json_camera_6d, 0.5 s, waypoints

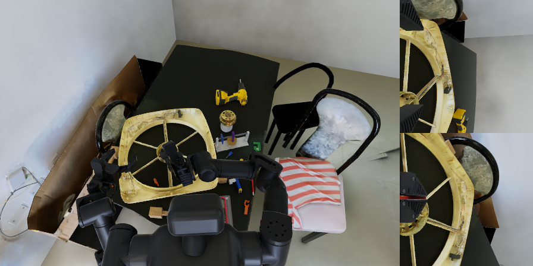R -174 89 1130, -48 -26 84, 83 -46 33, 5. L -357 84 1123, 25 -61 75, 97 18 -17, 108. Camera 1185, -2 -57 -82
{"right": {"position": [-0.174, 0.089, 1.130], "rotation": [-0.296, -0.851, -0.434, 0.828, -0.455, 0.326], "gripper": 0.005}, "left": {"position": [-0.357, 0.084, 1.123], "rotation": [0.031, -0.769, -0.639, 0.968, 0.183, -0.174], "gripper": 0.108}}

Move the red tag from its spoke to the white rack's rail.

{"right": {"position": [0.005, 0.031, 1.160], "rotation": [-0.232, -0.874, -0.426, 0.902, -0.357, 0.242], "gripper": 0.000}, "left": {"position": [-0.357, 0.084, 1.123], "rotation": [0.031, -0.769, -0.639, 0.968, 0.183, -0.174], "gripper": 0.108}}
